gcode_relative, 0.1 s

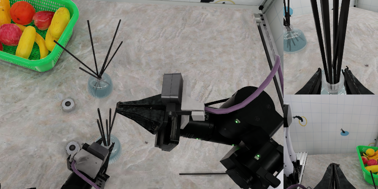R 171 -15 327, 17 99 5, 98 -17 4, 3. L 180 23 74, 85 -48 -21, -50 -87 -1, 28. Camera 4 -5 708, 45 -9 -89, -3 -100 9

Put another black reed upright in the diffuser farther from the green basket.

T1 G91 G1 X0.2 Y0.1 Z-0.4 A0.0 B0.0 C0.0 S0.0
T2 G91 G1 X0.0 Y0.0 Z0.0 A0.0 B0.0 C0.0 S18.1
